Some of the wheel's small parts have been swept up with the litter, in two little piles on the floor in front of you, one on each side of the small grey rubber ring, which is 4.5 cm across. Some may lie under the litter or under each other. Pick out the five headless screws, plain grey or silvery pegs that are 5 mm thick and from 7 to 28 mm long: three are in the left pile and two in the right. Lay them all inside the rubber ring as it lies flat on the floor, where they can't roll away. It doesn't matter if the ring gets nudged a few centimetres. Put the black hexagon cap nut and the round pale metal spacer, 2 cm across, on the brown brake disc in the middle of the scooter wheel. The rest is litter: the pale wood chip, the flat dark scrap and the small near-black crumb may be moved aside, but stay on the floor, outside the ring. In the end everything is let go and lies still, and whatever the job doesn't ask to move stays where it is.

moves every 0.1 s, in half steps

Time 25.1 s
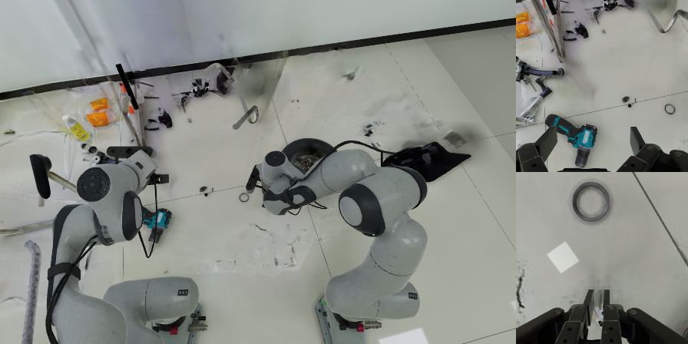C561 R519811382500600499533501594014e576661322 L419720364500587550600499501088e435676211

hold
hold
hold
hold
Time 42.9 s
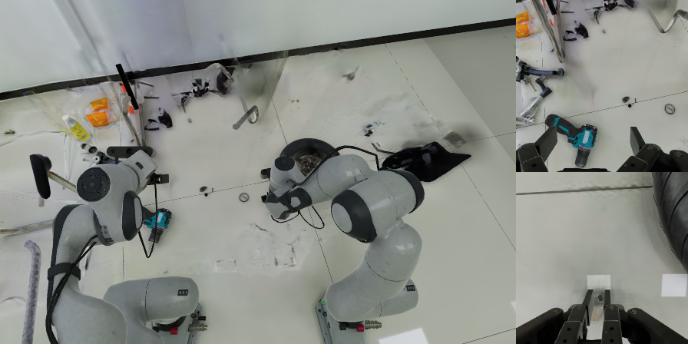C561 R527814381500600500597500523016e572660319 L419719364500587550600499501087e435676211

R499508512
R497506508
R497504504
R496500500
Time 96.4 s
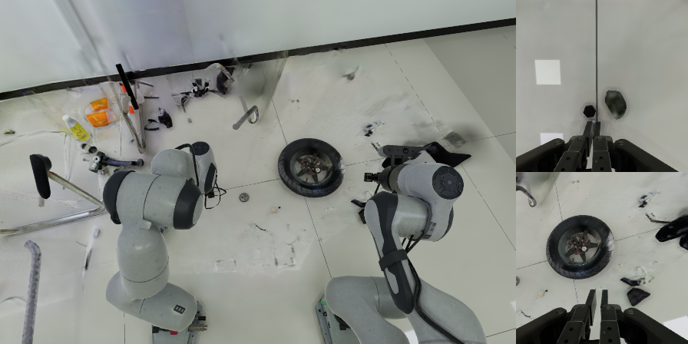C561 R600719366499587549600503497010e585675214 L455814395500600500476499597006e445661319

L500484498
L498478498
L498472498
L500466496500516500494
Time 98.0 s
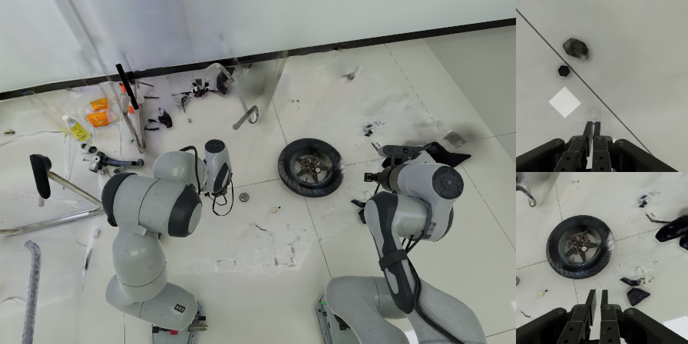C561 R600719366499587549600503497010e585675214 L471809392502600499551500586006e446659315

L531478474502556504494
L529478476502556504494
L527478476503556506494
L526478479503556506494
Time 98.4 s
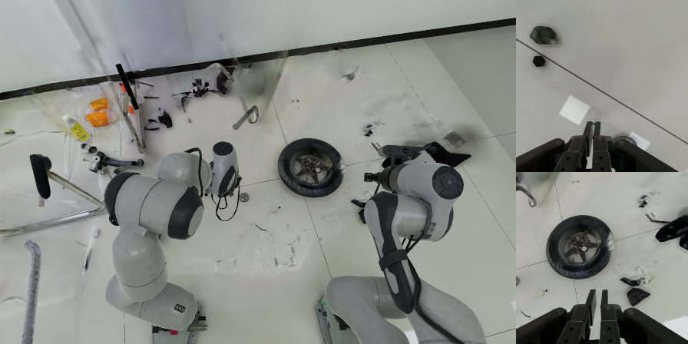C561 R600719366499587549600503497010e585675214 L478809390502600499573499569006e447659315

L524480479503556506494
L522480481502556504494
L520480483502556504494
L516482486503556506494
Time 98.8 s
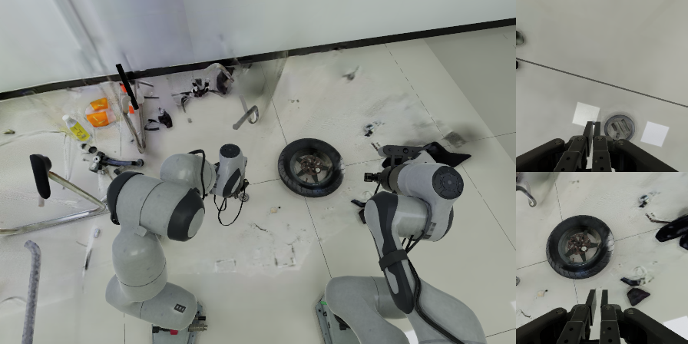C561 R600719366499587549600503497010e585675214 L483809388502600499589498546006e447659314

L515484488503556506494
L515486488503556506494
L513488490502556504494
L511492493502556504494
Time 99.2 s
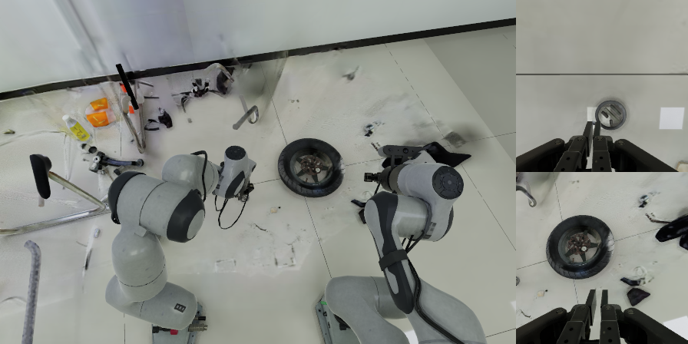C561 R600719366499587549600503497010e585675214 L487809386502600499598498520006e448659314

L509494495504558503494
L505498495505558505494
L503504496505556505494
L500508498502556504494
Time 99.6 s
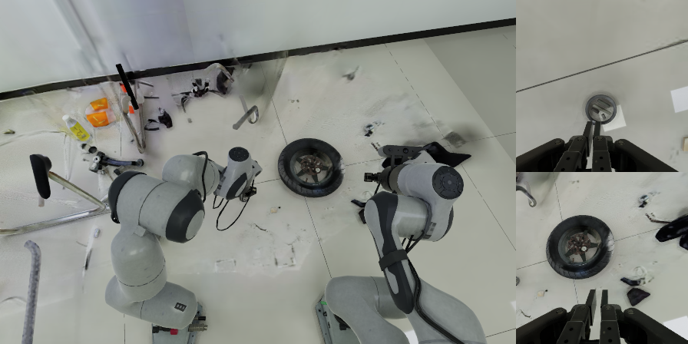C561 R600719366499587549600503497010e585675214 L490808385502600499600498492006e448659314

L498512498502556504494
L494514501502556504494
L492512503504556503494
L495510505504556503494
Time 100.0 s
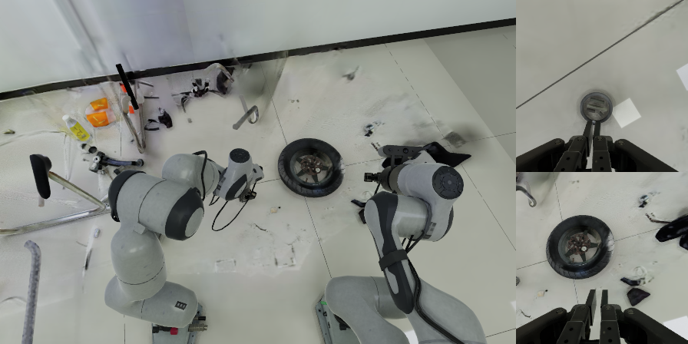C561 R600719366499587549600503497010e585675214 L490810384501600498594498465006e447659316

L497508504504556501494
L499508506504540501494
L499508506504526501494
L499508506506514501494
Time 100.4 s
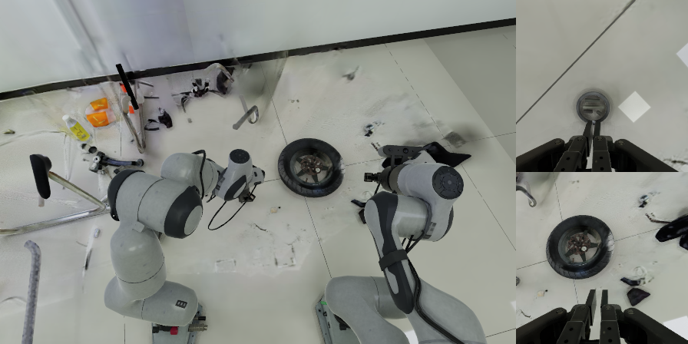C561 R600719366499587549600503497010e585675214 L489811384501600497585498448006e446660317

L499508508506508501494
L501504508506506501494
L499504508506504501494
L499502508506504501494
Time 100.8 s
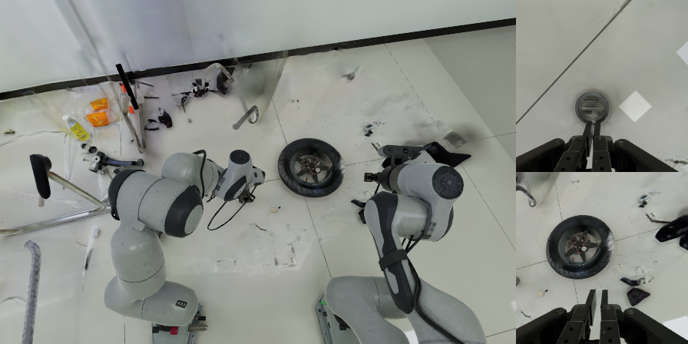C561 R600719366499587549600503497010e585675214 L489812384500600497585498447006e446660317

L499500508506504501494
L499500508506504501494
L499500508506504501494
L499500508506504501494
L499500508506504501494
L499502506
hold
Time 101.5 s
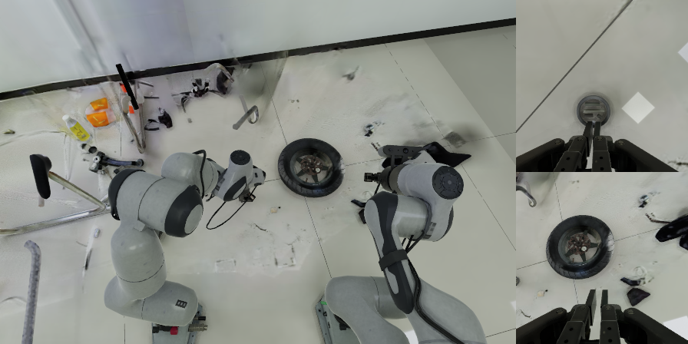C561 R600719366499587549600503497010e585675214 L489812385500600499583500445006e446660317

hold
hold
hold
hold
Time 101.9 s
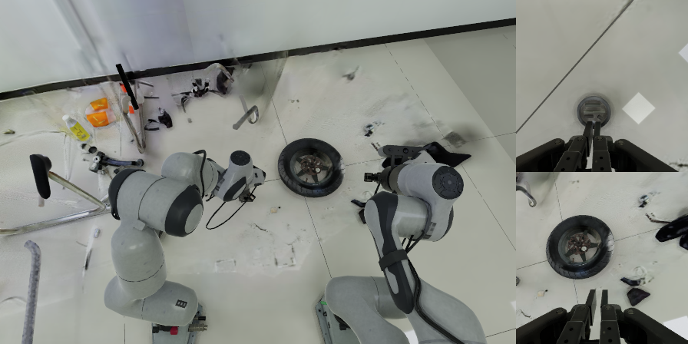C561 R600719366499587549600503497010e585675214 L489812385500600500583500445006e446660318

hold
hold
hold
hold
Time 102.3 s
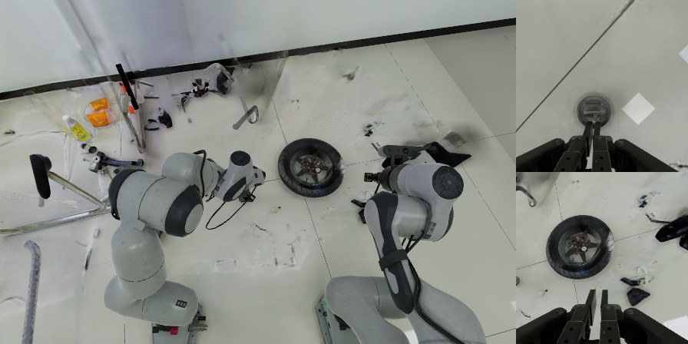C561 R600719366499587549600503497010e585675214 L489812385500600500584500445006e446660318

hold
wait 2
L498498500500500500518
L498498500500500500518
L498498500500500500518
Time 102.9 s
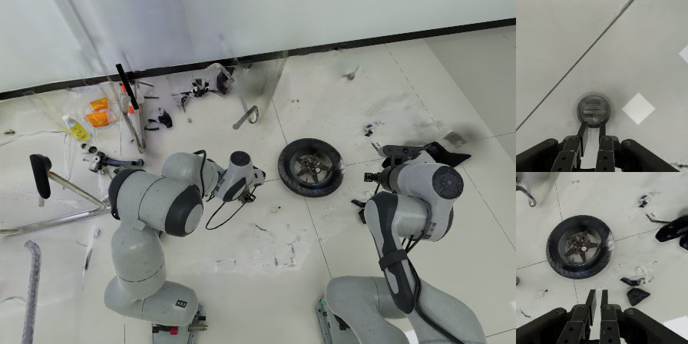C561 R600719366499587549600503497010e585675214 L489812385500600500584500446021e446660318

L500498500500500500506
hold
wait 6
L498488500500494500500
L494478501500488500500
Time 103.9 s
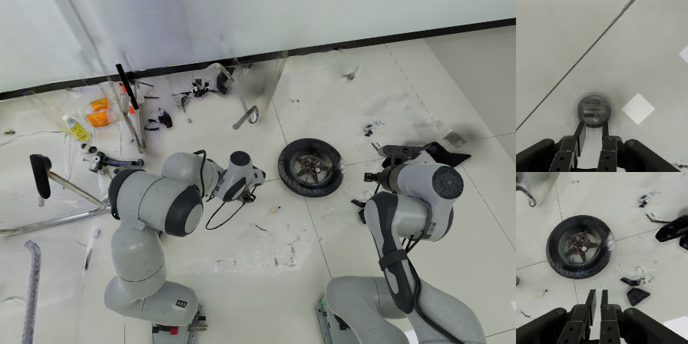C561 R600719366499587549600503497010e585675214 L489812385500600500584500446024e446660317

L474470503500472500500
L455464508500460500500
L428466507498454500500
L410470505496452500500
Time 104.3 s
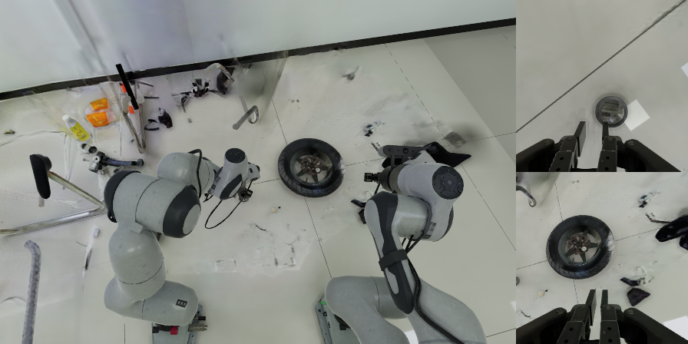C561 R600719366499587549600503497010e585675214 L483810388500600502592501462024e445659316

L425478497496462500500
L423482495496464500500
L423484495496462499500
L429486495496466499500
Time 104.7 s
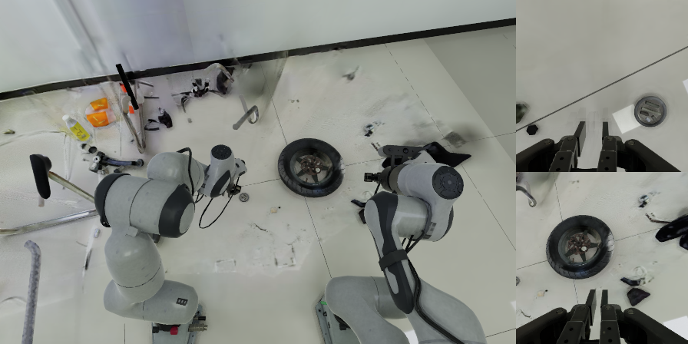C561 R600719366499587549600503497010e585675214 L471809390499600501598501479024e441658314

L421486500496460499500
L421486500498460498500
L439486497498464498500
L447488496498466496500
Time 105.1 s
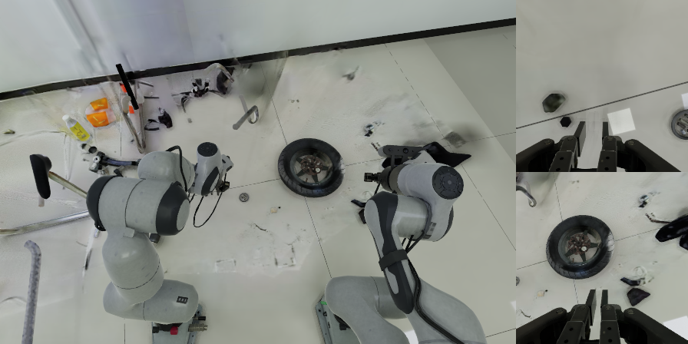C561 R600719366499587549600503497010e585675214 L459809392499600501600501497024e439657314

L457488495498466496500
L463490496498468496500
L473490495498474498500
L479492495498474498500
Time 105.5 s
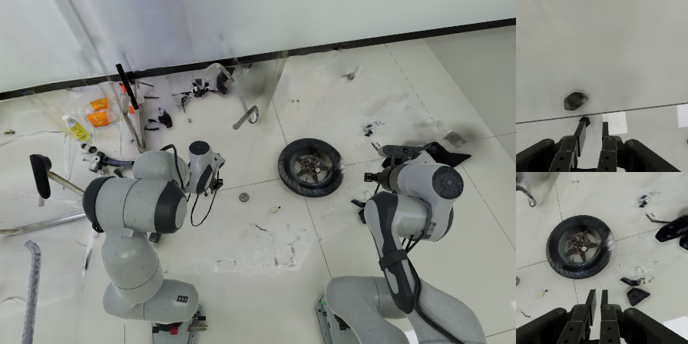C561 R600719366499587549600503497010e585675214 L453809393499600501599501511024e437657314

L485494494498474496500
L487496494500474496500
L485498494500476496500
L489498495500480496500
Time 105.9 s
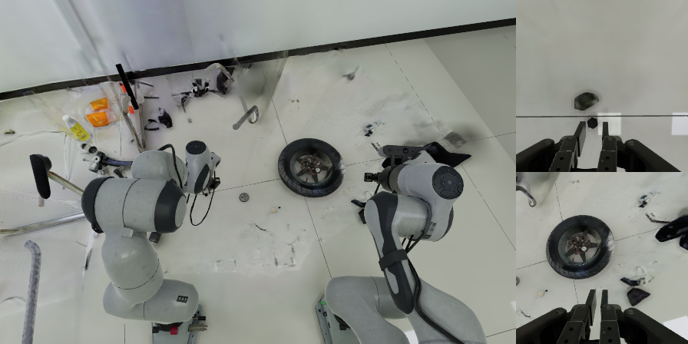C561 R600719366499587549600503497010e585675214 L450809393499600500598501522024e437657314

L493504495500472496500
L500508496500464496500
L503508496500468496500
L505508495500478496500
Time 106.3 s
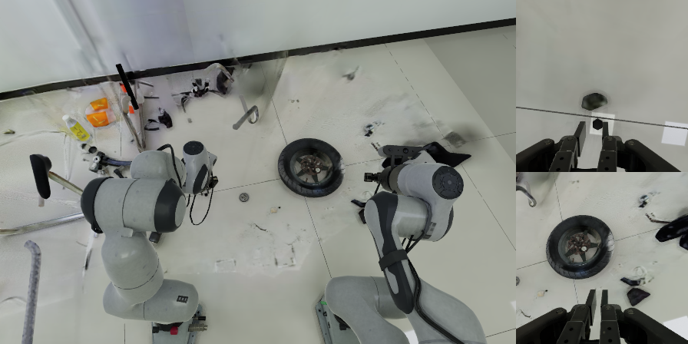C561 R600719366499587549600503497010e585675214 L448809393499600501594501535024e437657314

L508508497498488498500
L510506499498492498500
L510506499
L510506499
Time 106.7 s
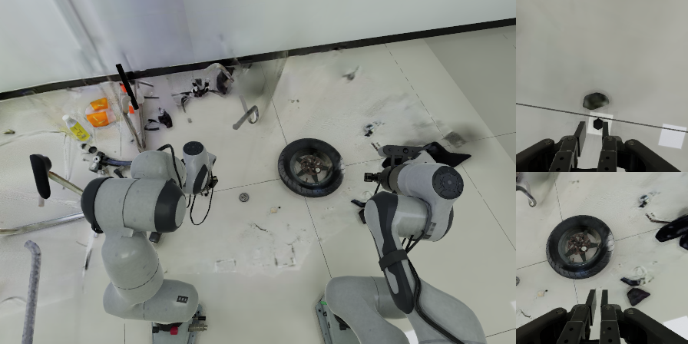C561 R600719366499587549600503497010e585675214 L448809392499600501592501538024e437657314

L510506499
L508506499
L508506499
L508506499
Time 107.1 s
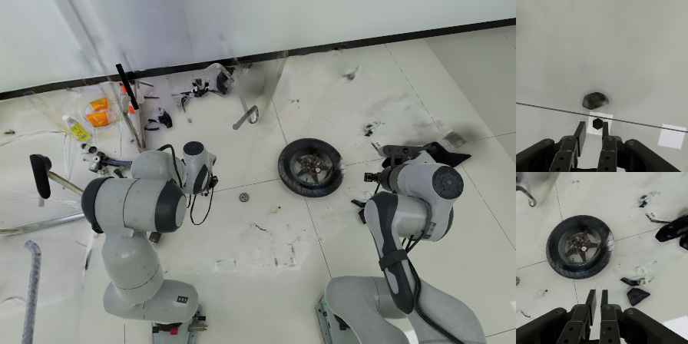C561 R600719366499587549600503497010e585675214 L448809392499600501592501539024e437657314

L508506499
L508506499
L506506499
L504504501
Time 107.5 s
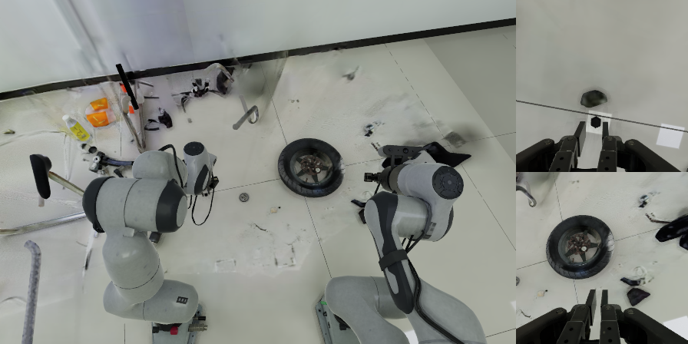C561 R600719366499587549600503497010e585675214 L449810392499600500592501540024e437657314

hold
L499500506
L499498506
L499498506
L501498506
L501498506
L501498506
L501498506
L499502506500506498500
L499506504500508498500
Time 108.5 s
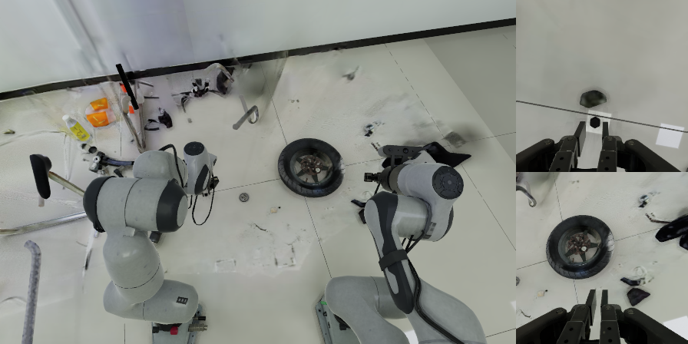C561 R600719366499587549600503497010e585675214 L449810392500600500592500540024e438657315

L498510502500508500500
L498512502500506500500
L499514504
L499516506
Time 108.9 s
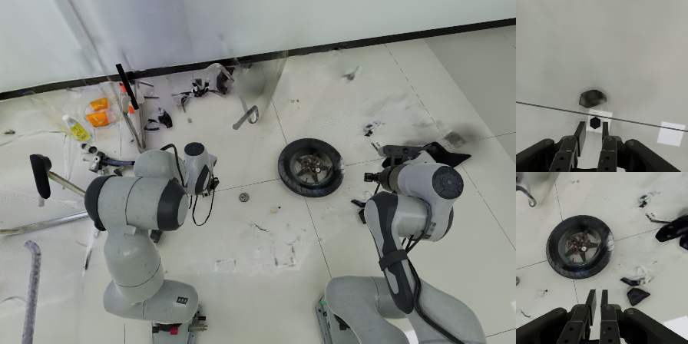C561 R600719366499587549600503497010e585675214 L449812391500600499592501539024e438658316

L499516506
L499514506
L497510506
L497508506
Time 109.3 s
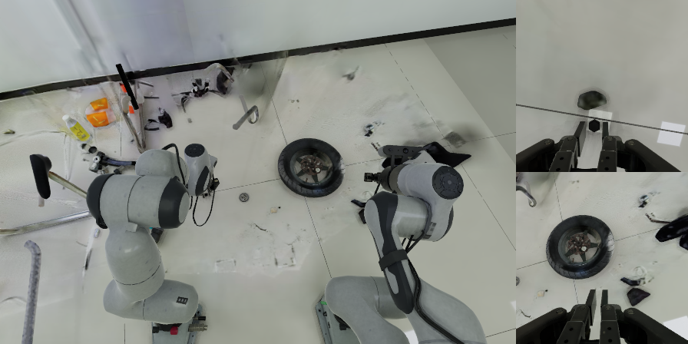C561 R600719366499587549600503497010e585675214 L449814391500600499592501539024e438659317

L497506506
L497504506
L497502506
L497502506
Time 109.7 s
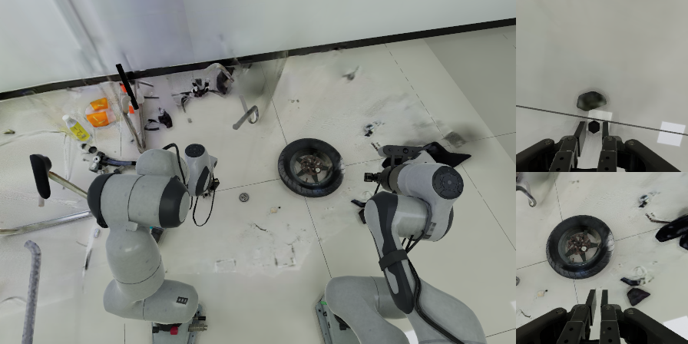C561 R600719366499587549600503497010e585675214 L449814392500600499592501539024e438659318

L497502506
L497502504
L496502502
L496500502
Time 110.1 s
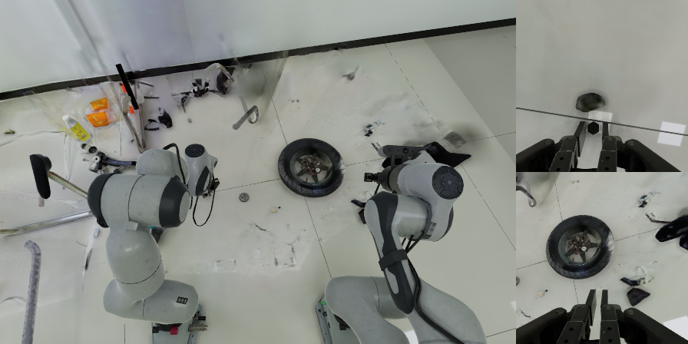C561 R600719366499587549600503497010e585675214 L450814392500600499592500538024e438659318

L496500502
hold
hold
hold
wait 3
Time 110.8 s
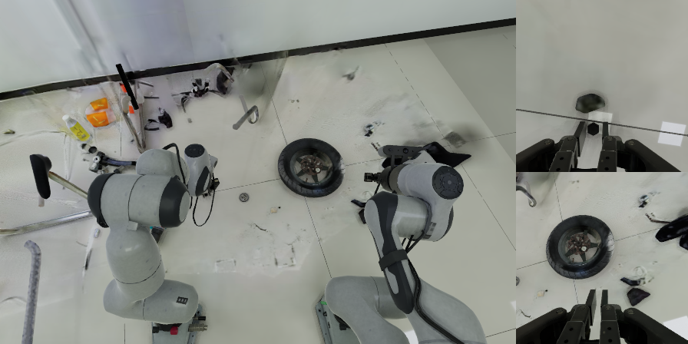C561 R600719366499587549600503497010e585675214 L449814392500600500593500537024e438659318

hold
hold
L498500500500500500476
L498500500500500500476
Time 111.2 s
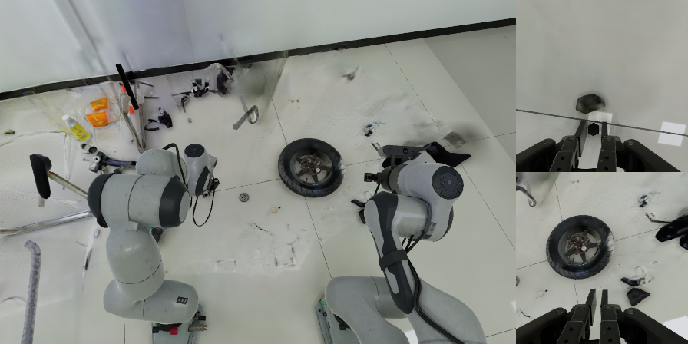C561 R600719366499587549600503497010e585675214 L449814392500600500593500537017e438659318

L498500500500500500478
L500500500500500500487
L500500500500500500487
L500500500500500500487
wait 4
L502486500
L502472500
L522454497500506500490
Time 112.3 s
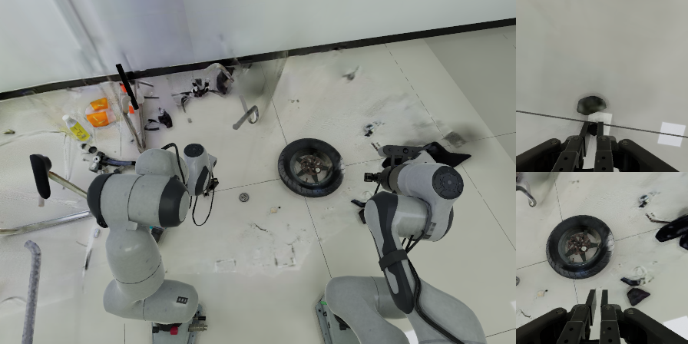C561 R600719366499587549600503497010e585675214 L449814393500600500593500537013e438659318

L540438495500508500490
L565434488498510500490
L583438484498510500490
L584446481498508502490
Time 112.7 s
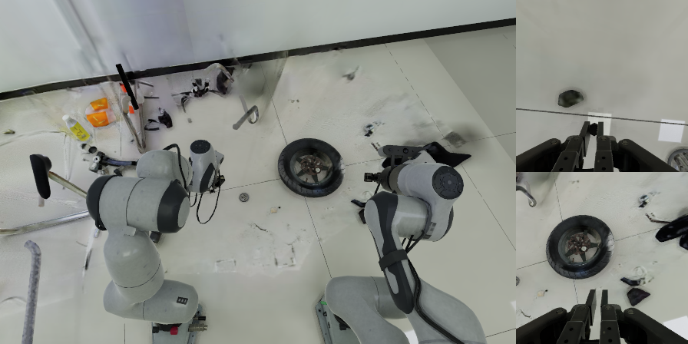C561 R600719366499587549600503497010e585675214 L458808394501600501595498532013e439658315

L590458479496506502490
L592464479496504502490
L593468482496504502490
L593468484497504504490
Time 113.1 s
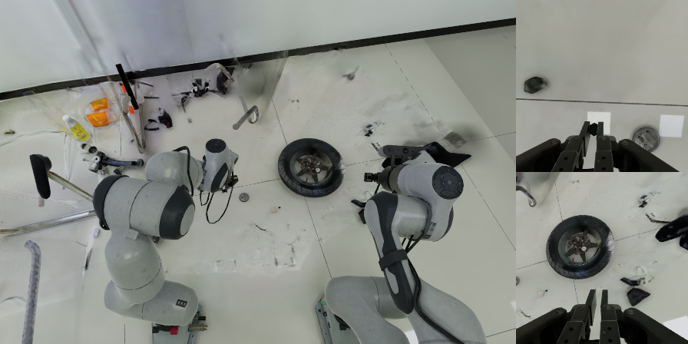C561 R600719366499587549600503497010e585675214 L472805393502600501596498527013e442657313

L593470486497504504490
L593472486497504504490
L594474492497504504490
L595476498497504504490
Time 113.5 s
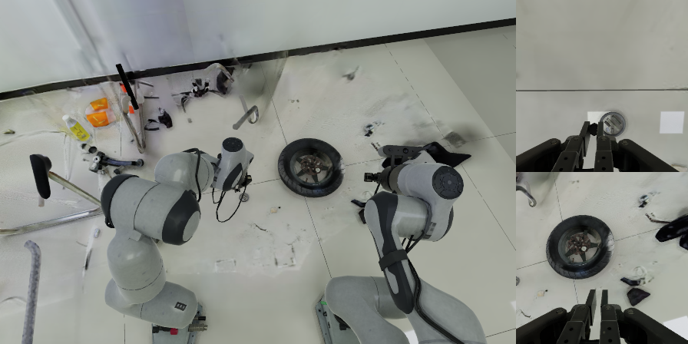C561 R600719366499587549600503497010e585675214 L486801392501600502598498522013e446657312

L595480504
L594484513496502502490
L595486520496504502490
L594486525497504504490
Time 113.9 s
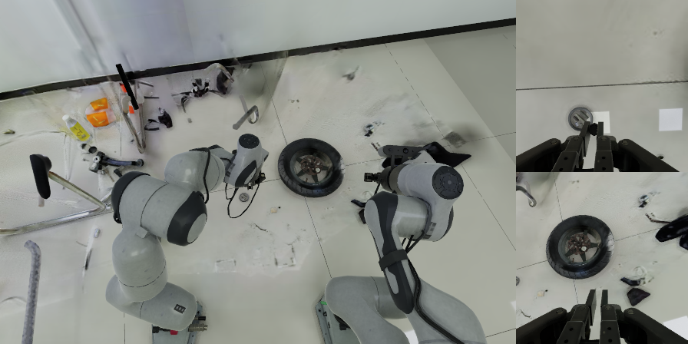C561 R600719366499587549600503497010e585675214 L500798395502600502598498518013e450659314

L592486529495504505490
L595484533495504505490
L593484533497504504490
L593484535497504504490
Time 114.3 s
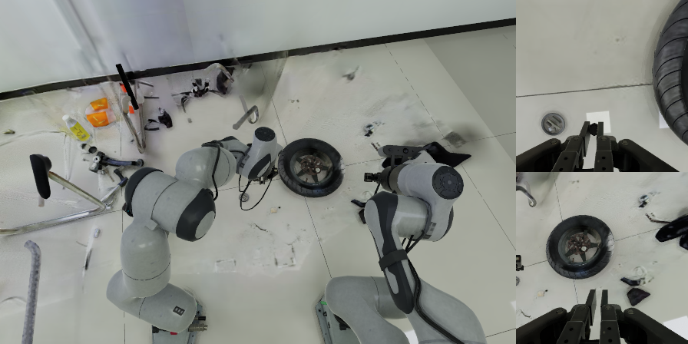C561 R600719366499587549600503497010e585675214 L513795400502600502599498513013e454663318

L595486535497502504490
L595486535497502504490
L597490534497504504490
L599492536497504504490
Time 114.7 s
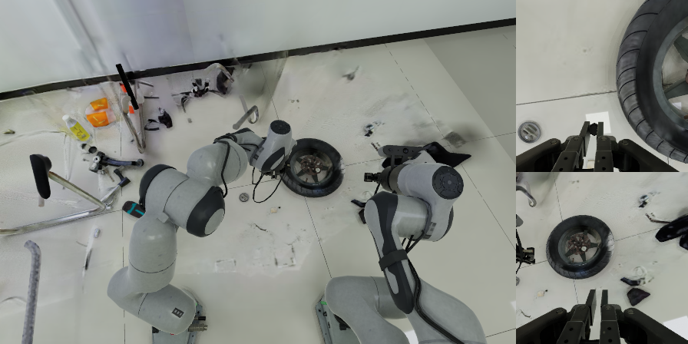C561 R600719366499587549600503497010e585675214 L526793405502600501600498509013e460669323

L599494534497504504490
L599498536497504504490
L601500536497504504490
L601500536497504504490
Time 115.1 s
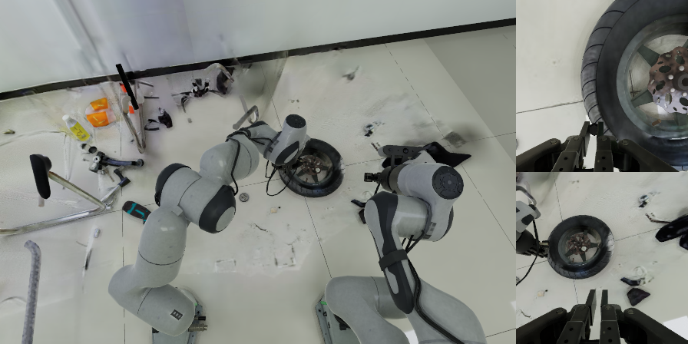C561 R600719366499587549600503497010e585675214 L539793411502600501600498505013e466677328

L603500538497504504490
L605502537499504504490
L595502533499504504490
L586508530499506504490
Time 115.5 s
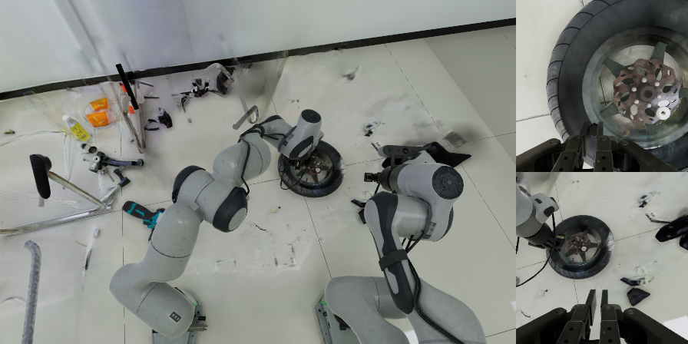C561 R600719366499587549600503497010e585675214 L551793416501600501600499501013e473688332

L576510525499506504490
L567510522498506502490
L552506514
L539512507498506502490
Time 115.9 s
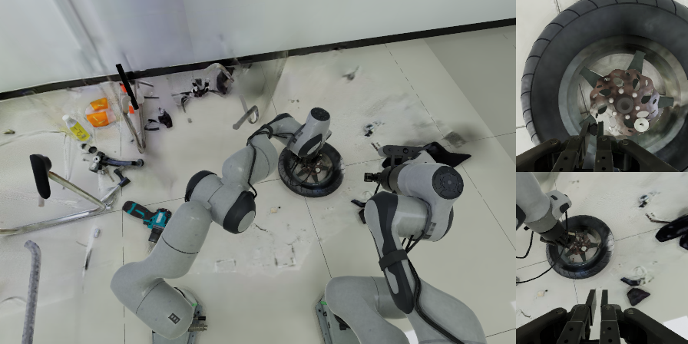C561 R600719366499587549600503497010e585675214 L559796420501600501600499499013e478699335

L528514501498508502490
L522514497499508504490
L519514494499508504490
L517506492499506504490
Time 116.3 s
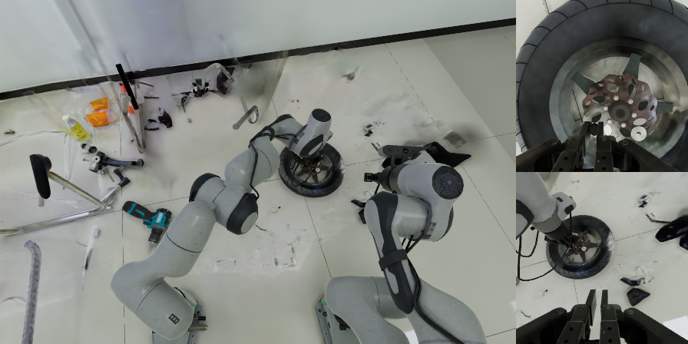C561 R600719366499587549600503497010e585675214 L561799422501600500600499497013e480705336

L517504490499508504490
L513504488499510504490
L512502486499510504490
L510502487499508504490
